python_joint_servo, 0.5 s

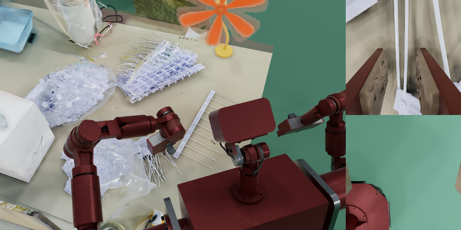R joints 144 -65 -82 -116 32 132 9, 338 -411 60, 25 2 -97, -2 -100 -3, 74. L joints -31 96 31 -79 -104 61 83, 421 89 17, 3 1 -100, -29 96 0, 18. Camera -138 226 1161, 52 -16 -84, -29 -96 0
right.servo_j([2.514, -1.131, -1.437, -2.022, 0.554, 2.311, 0.157])
right.gripper.move(0.074)
left.servo_j([-0.543, 1.667, 0.543, -1.387, -1.810, 1.057, 1.453])
left.gripper.move(0.018)

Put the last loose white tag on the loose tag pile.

left.servo_j([-0.534, 1.669, 0.550, -1.381, -1.806, 1.055, 1.456])
left.gripper.move(0.000)
